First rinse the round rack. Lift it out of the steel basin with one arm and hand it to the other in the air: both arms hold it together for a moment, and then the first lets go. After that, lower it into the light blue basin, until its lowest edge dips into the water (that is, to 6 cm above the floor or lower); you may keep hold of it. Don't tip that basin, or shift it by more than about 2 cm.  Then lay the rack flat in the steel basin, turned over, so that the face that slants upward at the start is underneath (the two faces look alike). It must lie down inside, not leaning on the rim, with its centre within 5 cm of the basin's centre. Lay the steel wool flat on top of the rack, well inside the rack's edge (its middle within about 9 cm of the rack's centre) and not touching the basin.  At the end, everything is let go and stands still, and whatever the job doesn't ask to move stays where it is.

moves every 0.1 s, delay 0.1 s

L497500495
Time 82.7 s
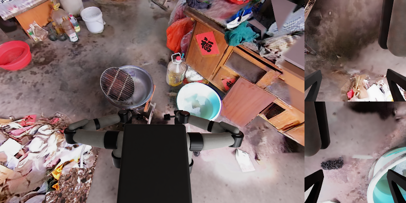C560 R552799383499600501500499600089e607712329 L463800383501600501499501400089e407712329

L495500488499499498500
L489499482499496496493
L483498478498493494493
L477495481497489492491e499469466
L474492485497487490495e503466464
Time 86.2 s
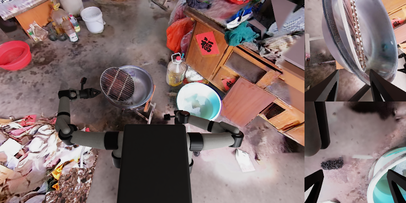C560 R552799383499600501500499600089e607712329 L413761424575549545564430469040e406706328

L492489524499491491500
L496495515499495495500
L498497512499496496500
L496496512499495496500
L494496513500494496500
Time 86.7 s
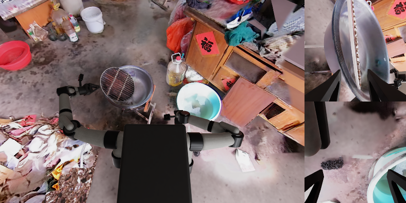C560 R552799383499600501500499600089e607712329 L410757433574541553558421479035e408710335

L496496511500496496500
L497497509499497496500
L498497507500497497500
L499497506500498497500
L498497506500498498500
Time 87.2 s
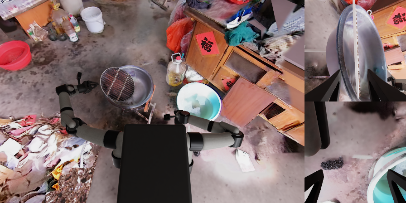C560 R552799383499600501500499600089e607712329 L408756437573539556556419483035e409711339

L497498506500498498500
L499497505500498498500
L498499504
L499499502
hold
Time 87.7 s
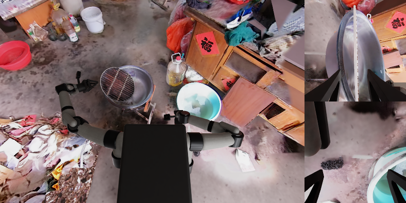C560 R552799383499600501500499600089e607712329 L407755439572538558556418485035e410712341

hold
hold
L505502505500499498500
L511506509
L517508512500498499500
L517509511
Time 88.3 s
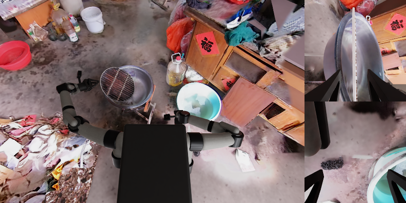C560 R552799383499600501500499600089e607712329 L410755441572537559554417486035e411712342

L515506509
L507504506
L508504505
L509504506500499500500
L508505506
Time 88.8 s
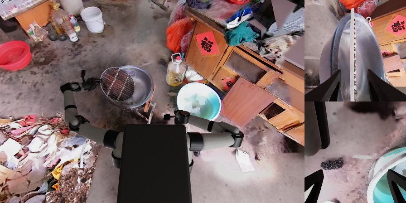C560 R552799383499600501500499600089e607712329 L414757445571537560555417486035e411713343

L508504504
L506503504
L507504503
L507504504
L507504504
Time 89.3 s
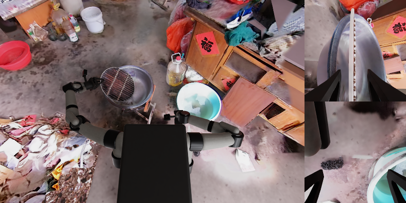C560 R552799383499600501500499600089e607712329 L417758446570537561555418487035e412714343

L505503503
L502502502501499499464
L501502501501499499464
L502503500500500500479
L500502500500500500494
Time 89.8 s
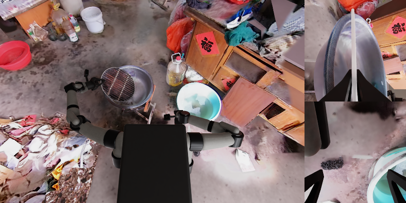C560 R552799383499600501500499600089e607712329 L419759447571536561554417486006e412715344

L501501500500500500494
L501500500500500500494
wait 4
R500494501500500501500 L502493500
R500488501500500502500 L503485500
R499477502501500504500 L511471496503503502494
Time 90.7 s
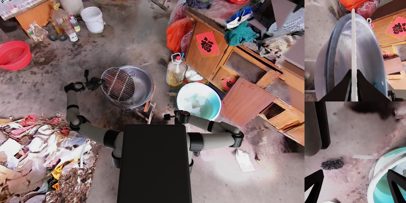C560 R552799383498600501500499600089e607711328 L419759447570537561555417487006e412714343

R499470503501499505500e499472484 L520456494506506503494
R500463503501499506495e497467480 L529445492510508503494
R503459507503500506495 L532445490511508504494
R505456509504501506494 L535449487510509505494
R503456506503500506500 L534450487510509506494
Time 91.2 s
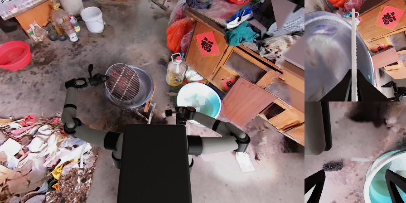C560 R552780385487599504500496600083e607699319 L434739441576536554557423471006e409704335

R499457501501499507495 L535448488511509505494
R500456502501499507500e493478476 L536448488511509505494
R501456503501499507495e492480477 L536452487511509505494
R503455506502500507500 L536454487511510505494
R500457507502500507495 L531465489511510506494
